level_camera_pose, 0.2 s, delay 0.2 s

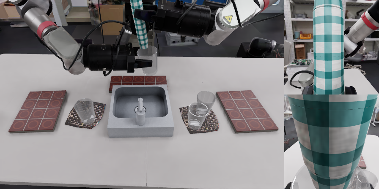R 16 361 554, 98 9 15, 15 -2 -99, 66. L -8 204 553, -98 -14 11, 11 -1 99, 32. Camera 600, 0 69 72, 100 0 0
R504590389598509515515498401066 L498551388402486511511499599032

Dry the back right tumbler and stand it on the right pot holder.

R499590388599509507507498400025 L502552386400497499499520598000
